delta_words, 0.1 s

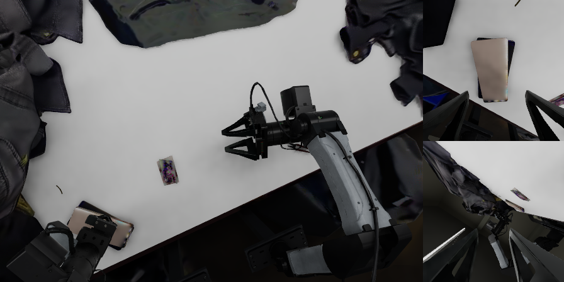R 155 565 -34, -95 26 -15, 27 57 -77, 54. L -170 624 -274, -1 100 1, 45 -1 89, 95. Camera 701, 19 98 -6, 98 -19 0

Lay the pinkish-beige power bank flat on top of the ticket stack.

R right 0 tipaway 0 open 1 L left 8 down 6 near 4 tipnear 1 ccw 3 tipright 1 open 1
